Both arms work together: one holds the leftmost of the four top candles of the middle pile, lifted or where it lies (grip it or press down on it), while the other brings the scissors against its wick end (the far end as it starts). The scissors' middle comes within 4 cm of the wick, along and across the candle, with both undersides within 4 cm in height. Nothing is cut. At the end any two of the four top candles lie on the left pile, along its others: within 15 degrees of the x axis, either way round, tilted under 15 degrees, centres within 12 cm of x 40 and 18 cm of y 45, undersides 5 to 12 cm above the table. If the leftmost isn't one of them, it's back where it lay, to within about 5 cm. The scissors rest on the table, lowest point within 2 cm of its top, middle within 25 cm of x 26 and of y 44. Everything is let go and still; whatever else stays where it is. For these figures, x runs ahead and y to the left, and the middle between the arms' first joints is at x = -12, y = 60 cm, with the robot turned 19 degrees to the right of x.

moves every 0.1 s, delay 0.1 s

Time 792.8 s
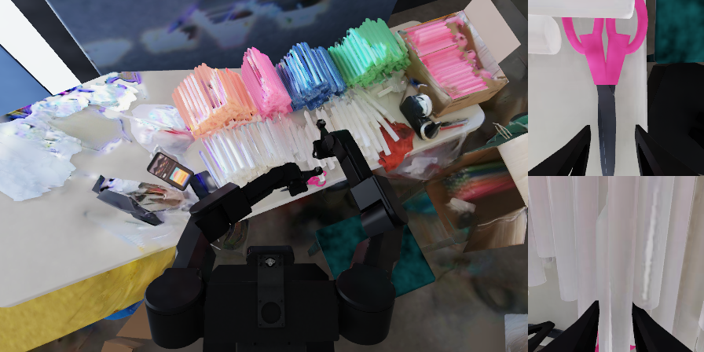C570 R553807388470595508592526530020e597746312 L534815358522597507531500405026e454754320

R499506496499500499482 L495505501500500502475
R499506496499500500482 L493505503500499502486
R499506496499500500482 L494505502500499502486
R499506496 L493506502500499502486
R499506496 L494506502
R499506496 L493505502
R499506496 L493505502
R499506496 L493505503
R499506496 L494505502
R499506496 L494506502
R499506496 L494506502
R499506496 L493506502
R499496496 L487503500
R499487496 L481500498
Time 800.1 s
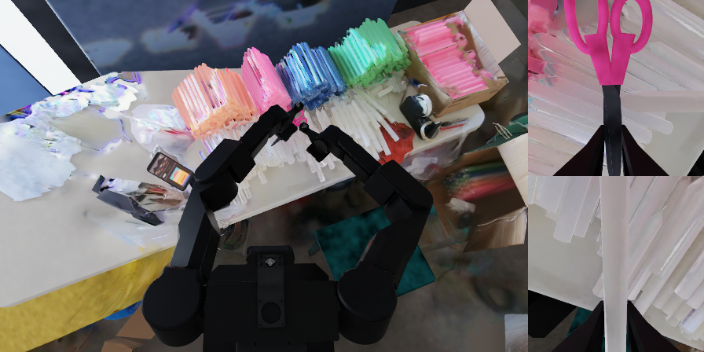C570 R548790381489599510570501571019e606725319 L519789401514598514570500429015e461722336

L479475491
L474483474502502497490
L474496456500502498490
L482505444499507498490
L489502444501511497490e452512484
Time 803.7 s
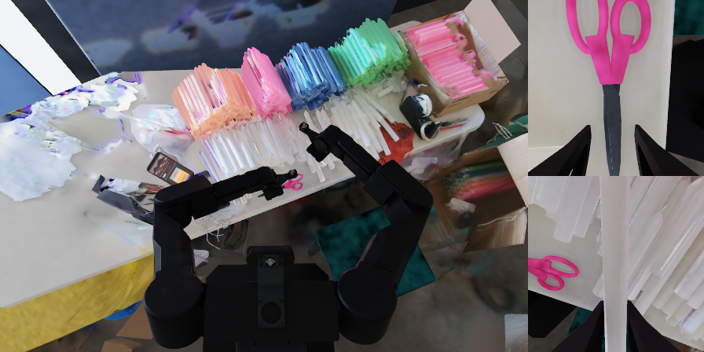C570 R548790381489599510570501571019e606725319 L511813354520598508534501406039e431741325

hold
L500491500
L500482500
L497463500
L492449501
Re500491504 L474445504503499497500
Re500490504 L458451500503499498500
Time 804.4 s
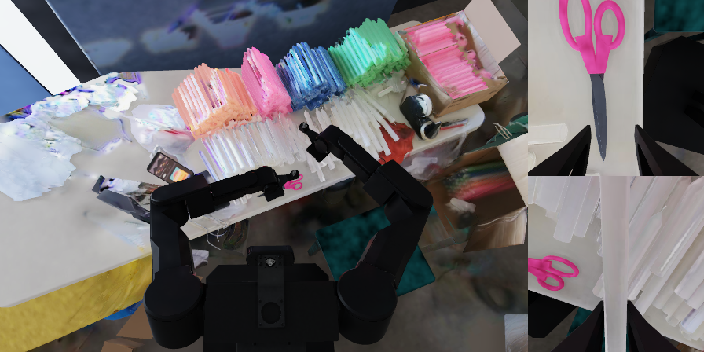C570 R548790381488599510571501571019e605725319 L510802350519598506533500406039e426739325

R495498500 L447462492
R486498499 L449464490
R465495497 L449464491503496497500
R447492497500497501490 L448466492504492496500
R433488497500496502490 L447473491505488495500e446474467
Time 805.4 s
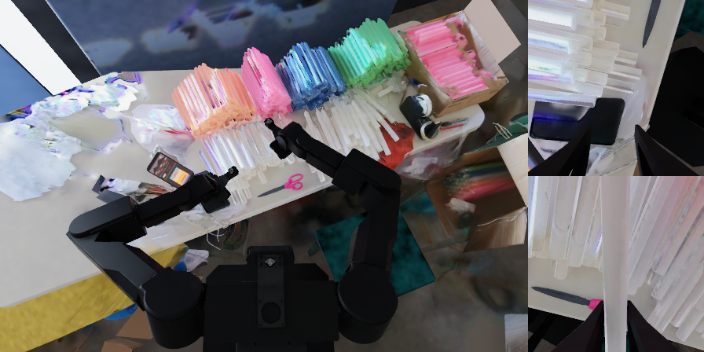C570 R514784381490599511577500563019e583724331 L464781342525594524562503421039e382722299

R440501490500511501490 L461491492505484494500
R444504491499513500490e445495512 L462491491504484494500
R455508491499511499490e453492509 L463492492504484495500
R467507496501507497490 L466492492504486496500
R481508501501505499490 L475494492502490497500
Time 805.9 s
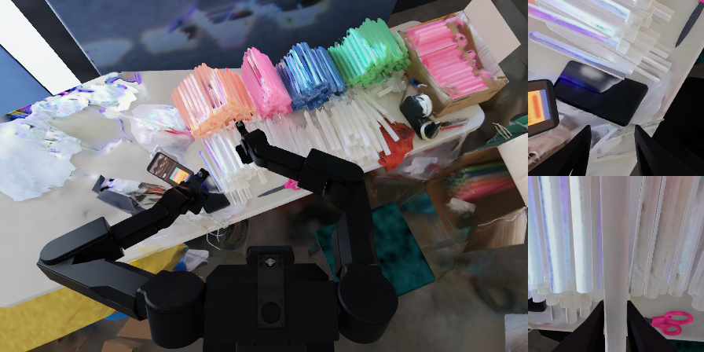C570 R486784376492599513589502545019e559725336 L446778339526587541583501444039e371717282

R491513502500503499490 L480494495501492498500e491492480
R498517501e490498501 L490494497501496498500e495497488
R499520498e492499501 L495496498
R500518498 L496495499
R497516498 L496495500
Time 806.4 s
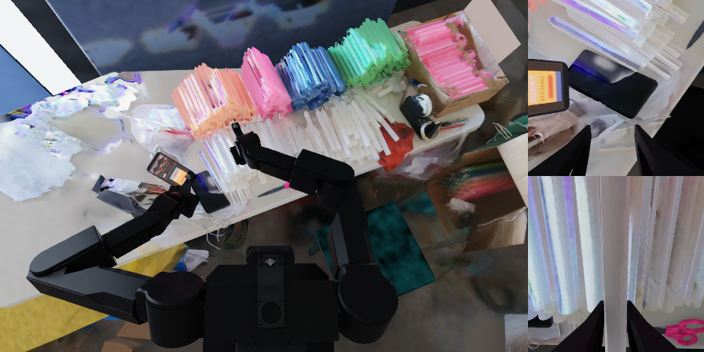C570 R484789377492599513591501542019e554726336 L442778338525586544586500449039e368715276

R497512497 L496495500
R497509495 L496495500
R498505497 L497497500
R498504498 L499498500
R498504498
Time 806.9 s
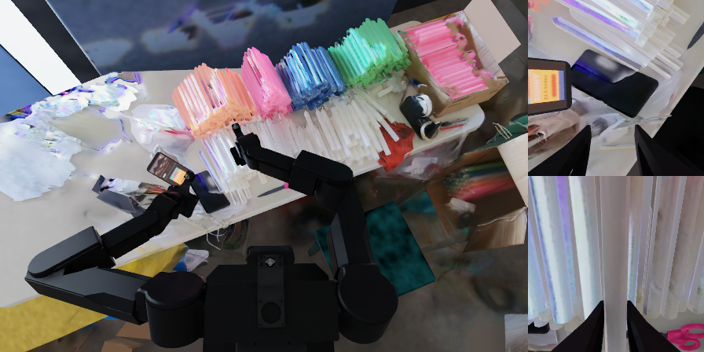C570 R484791377492599513591501542019e553727336 L441777338525586544587500450039e368714276

R498504498
R497503498
R498501499
hold
hold
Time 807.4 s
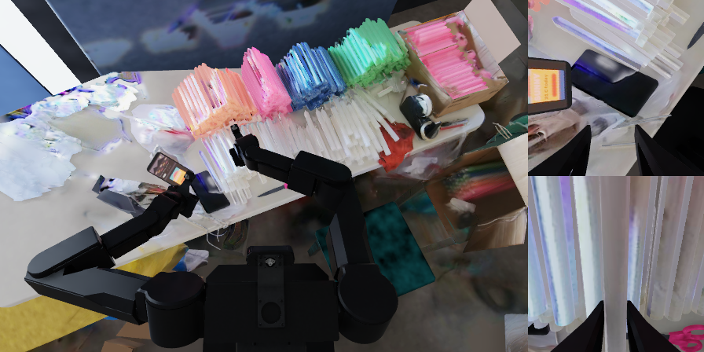C570 R484792377493599513590501543019e552727336 L441777338525586544587500450039e368714275

hold
R501500500500501500514
R501500500500500500510
R500500500500500500508
hold
hold
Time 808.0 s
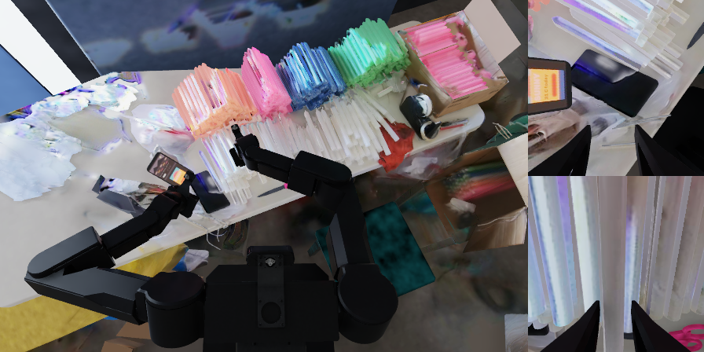C570 R484792377493599513591501542028e552726336 L441777338525586544587500450039e368714275

hold
R499491500
R499482500
R510475506501499500509
R521470513502499501509
R541485522501501500505
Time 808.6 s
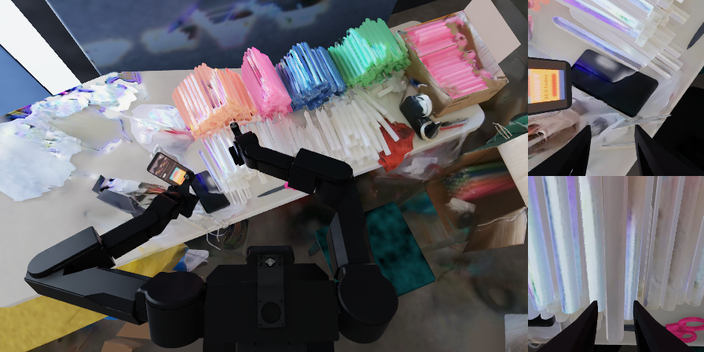C570 R486785378493599513590501543036e556723337 L441777338525586544587500450039e368714275

R553499528e538488501
R556506529e535490499
R558505532501502498500
R558506531501503498500
R559507530502505498500
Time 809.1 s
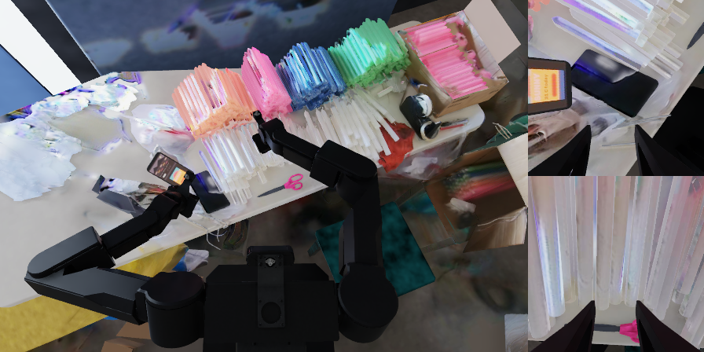C570 R508787390492599513589501545036e570719337 L441777338525586544587500450039e368714275

R559509529503506497500
R559510528504506495500
R559512526505506493500
R559514524506507492500
R557516520507507491500
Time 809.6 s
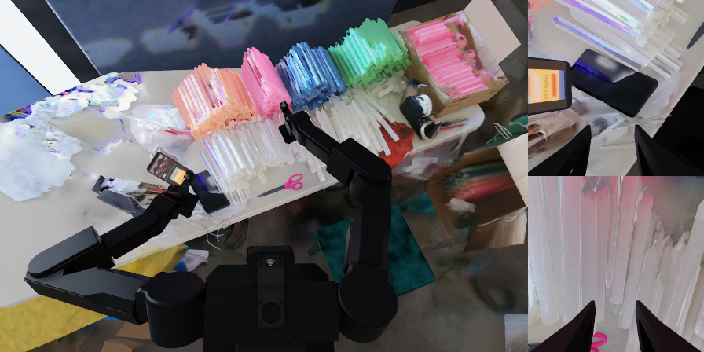C570 R530792401499598520591493540036e577719335 L441777338525586544587500450039e368714275

R554517517507507490500
R541516510504506492500e506511495
R531515505502505494500e504512495
R516509501500504499500
R509502501
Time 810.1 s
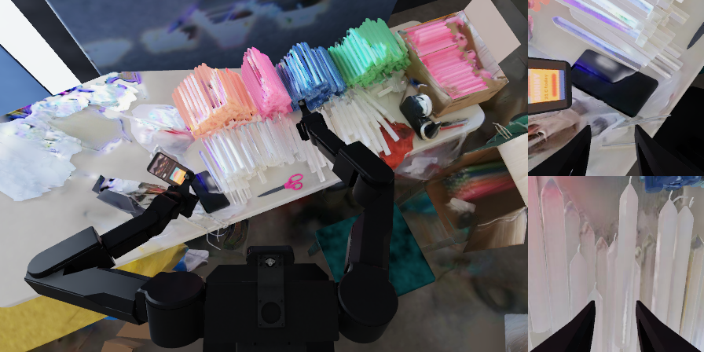C570 R548798408513595529593478531036e580721334 L441777338525586544587500450039e368714275

R504499501
R505499501
R505499501
R505500500
R504500500
R504501500
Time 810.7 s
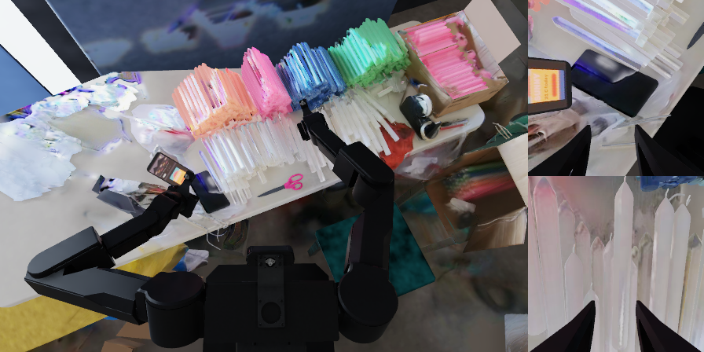C570 R548798408512595529593478531036e580721334 L441777338525586544587500450039e368714275

R503501500
R502501499
hold
hold
R498500499
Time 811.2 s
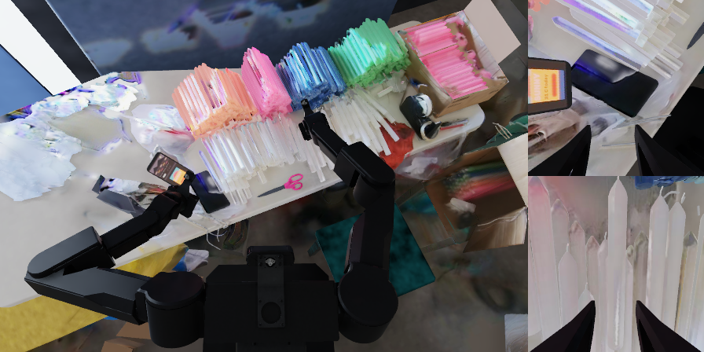C570 R550798409513595529593478530036e580722333 L441777338525586544587500450039e368714275

R498500500
hold
hold
R498500500
R498500500
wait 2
R501507500
R504514500500501500500
R505513499
R502512499
R499509502
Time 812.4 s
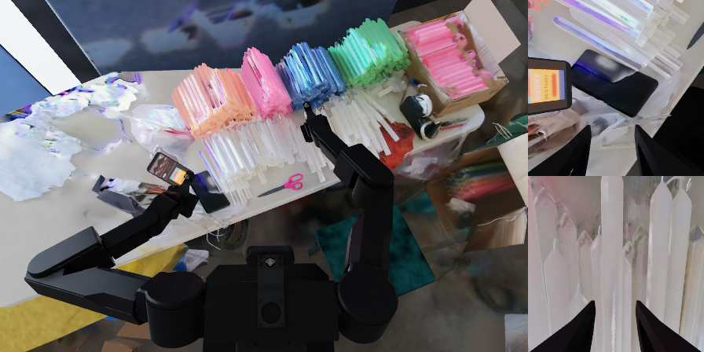C570 R552802408514595529593478529036e580723333 L441777338525586544587500450039e368714275

R500510501500501500500
R501510500
R500509500
R499506501
R499506501
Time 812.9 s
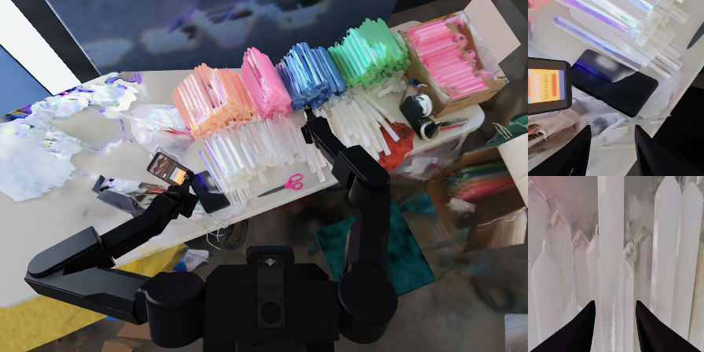C570 R553806409514595529593478528036e578725333 L441777338525586544587500450039e368714275

R499507501
R499507500
R499506499
R500506498
R500505498
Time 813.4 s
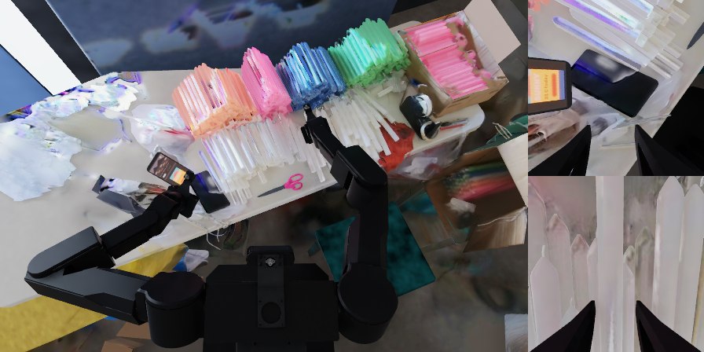C570 R553807409513595530593478528036e576725333 L441777338525586544587500450039e368714275

R500505498
R500505498499501500464
R500505497499501500464
R503505497499501500479
R503504497499500500482
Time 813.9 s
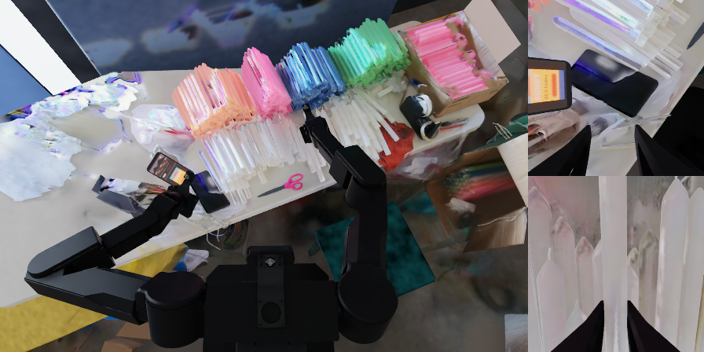C570 R551807410513595530593478528019e576725333 L441777338525586544587500450039e368714275

R502504497499500500482
R502504497499501500482
R502504497
R502504498
R502504498
R503504497
R504504497
R502504497
R502504497
R502504498
R502495498
R503485497
R500471498
R499458503
R481453503504497501490
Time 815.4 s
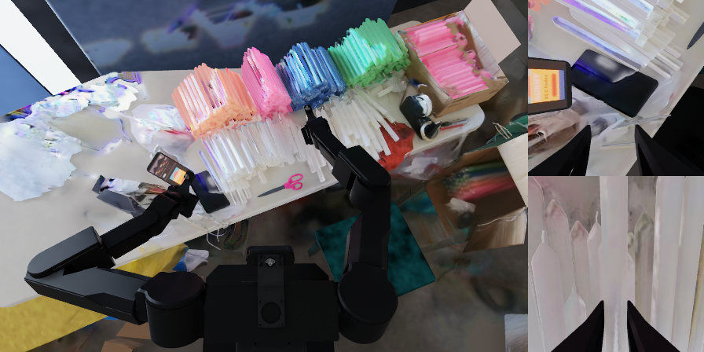C570 R554805406515596525594478526019e579725333 L441777338525586544587500450039e368714275

R464453500504497501490
R446463490503495502490
R438470487503495501490
R431472484502493502490
R429471485502493503490e475498508
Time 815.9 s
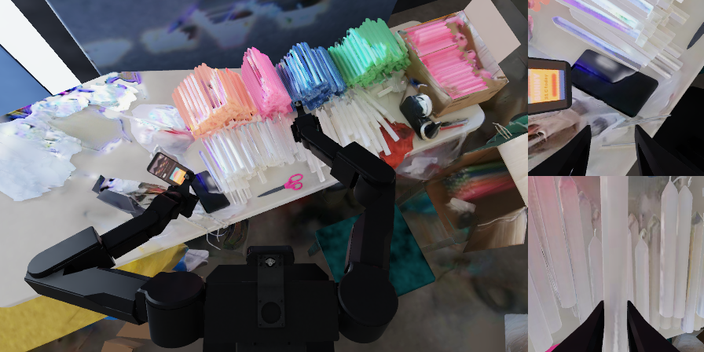C570 R539792401516595525595478524019e579720334 L441777338525586544587500450039e368714275

R435473485502493504490e476498507
R436479483501494506490
R438483481500493506490
R436485480500492507490
R437487478499492508490
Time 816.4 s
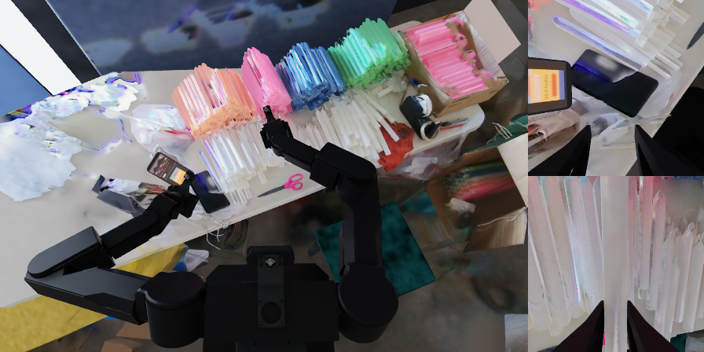C570 R511785392509596526594483530019e567721337 L441777338525586544587500450039e368714275

R438488477498492509490
R439489477498492508490
R439488478499493508490
R446489480499494507490
R454492483499495506490e474495501
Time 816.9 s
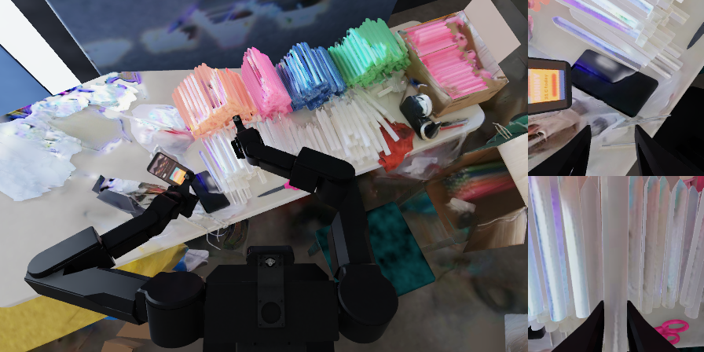C570 R481783380494597522591497542019e553724337 L441777338525586544587500450039e368714275

R473502491500497504490e484497500
R488510500502498501490
R497511503
R500511501
R497504501
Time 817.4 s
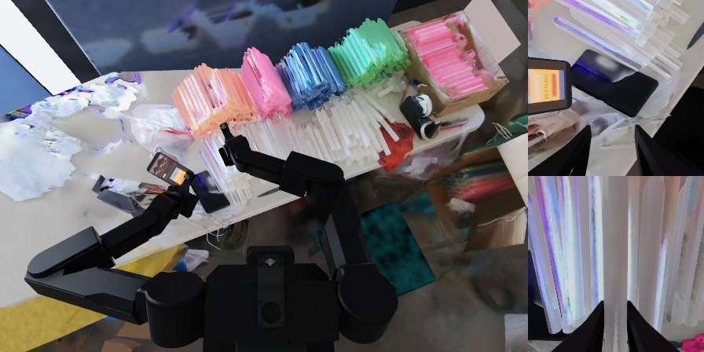C570 R475789377489597520590501543019e547727336 L441777338525586544587500450039e368714275

R496500502
R496500502
R495501501
R496499501
R496497500
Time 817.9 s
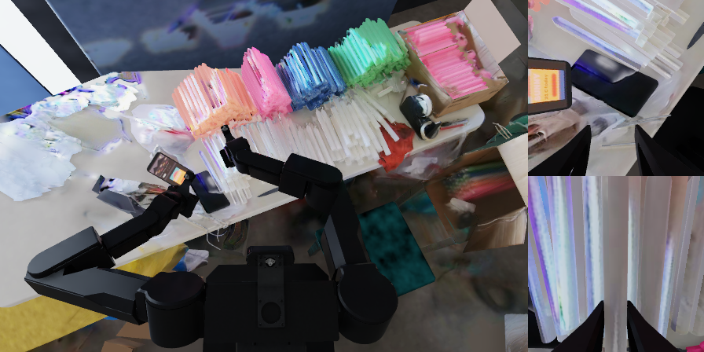C570 R474791377489597520590501543019e546728335 L441777338525586544587500450039e368714275

R497496501
R497496501
R497496501
R497496501
R497496501
R497496501
R498496501
R499497500
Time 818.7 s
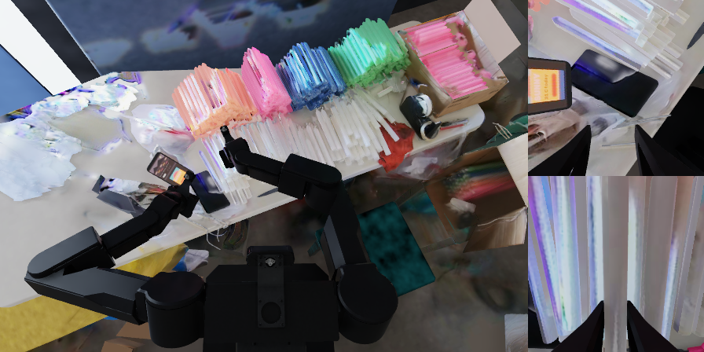C570 R474791377489597520590501544019e546728335 L441777338525586544587500450039e368714275

R499498500
R499498501
R499498501
R499498501
R499498500
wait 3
R501500501500500500514
R501500501500500500510
R501500501500500500509
hold
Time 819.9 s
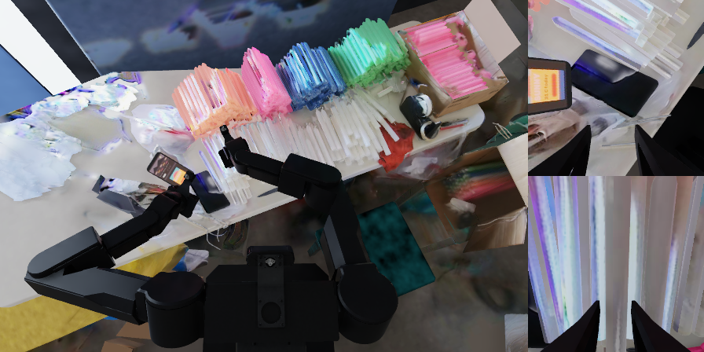C570 R474791377489597521590501544028e546728335 L441777338525586544587500450039e368714275

hold
hold
R501493500
R501485500
R503471497502500501500
R507463494503501501500
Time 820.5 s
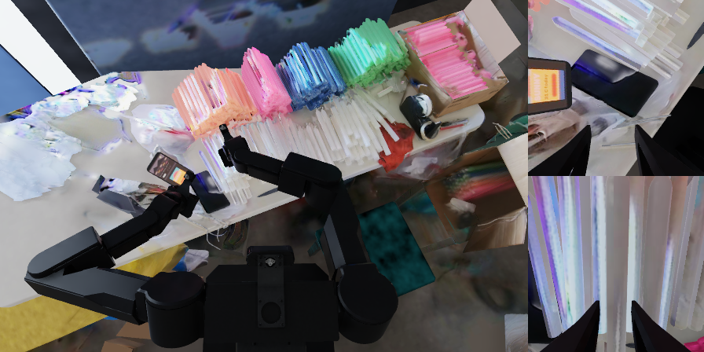C570 R474787377489597521590501543028e547726336 L441777338525586544587500450039e368714275

R515465488505501502500
R519470483507502504500
R516481480505500504500
R511488483503499503500e519492502
R504494489e508492502
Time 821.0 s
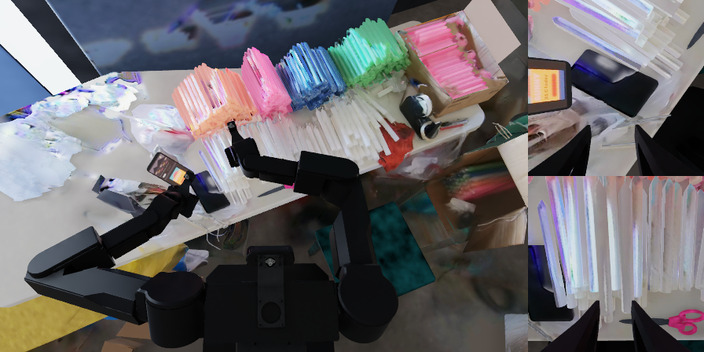C570 R481773371486594530592502538028e557722338 L441777338525586544587500450039e368714275

R503496496
R503500500
R503501500
R503501500
R503501500
R503501500
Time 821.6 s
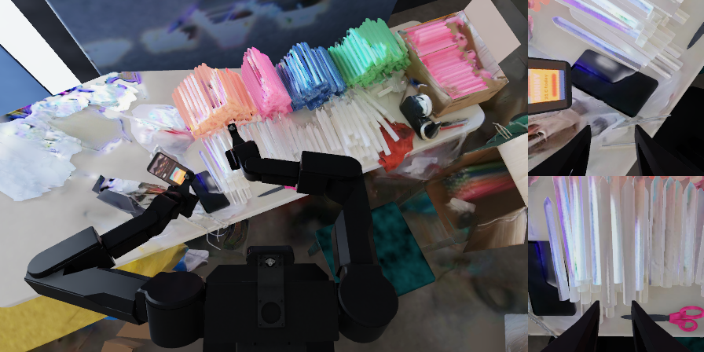C570 R481772370486594530592501540028e558720338 L441777338525586544587500450039e368714275

R502501500
hold
hold
hold
hold
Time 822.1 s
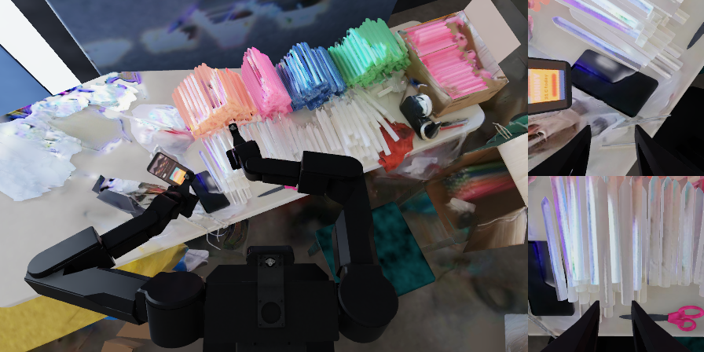C570 R482772370486594530592501539028e559720338 L441777338525586544587500450039e368714275

hold
hold
hold
hold
hold
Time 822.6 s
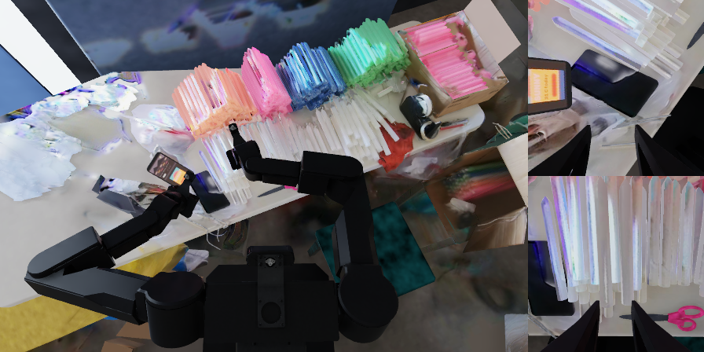C570 R482772370486594530592501539028e559720338 L441777338525586544587500450039e368714275

hold
hold
hold
hold
hold
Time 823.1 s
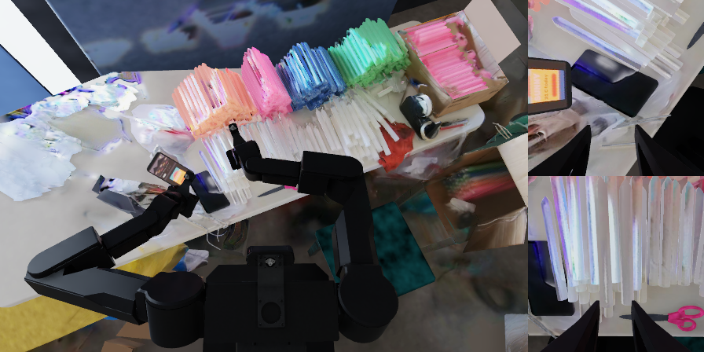C570 R482772370486594530592501539028e559720338 L441777338525586544587500450039e368714275

done
